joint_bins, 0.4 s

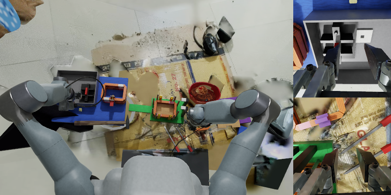R joints 33 64 -128 95 -113 22 8, 373 -238 149, 0 -1 -100, -100 5 0, 29. L joints -56 -55 154 -88 34 -14 -1, 482 441 264, 22 2 -97, -4 100 1, 36. Camera 71 31 1518, 33 1 -95, 6 -100 1

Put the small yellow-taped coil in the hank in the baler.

128 128 128 128 128 128 128 76 133 174 128 99 172 181 153 91
